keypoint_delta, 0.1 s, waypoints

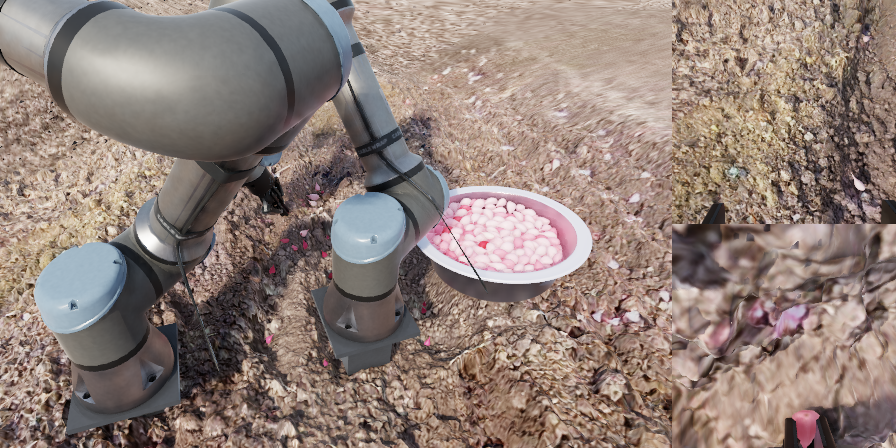R -152 735 1013, 40 89 19, 7 -24 97, 14. L -516 221 754, -14 88 45, 95 -1 31, 88. Camera 753, 0 61 79, 100 0 0

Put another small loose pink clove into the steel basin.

R499480500503497513501503487
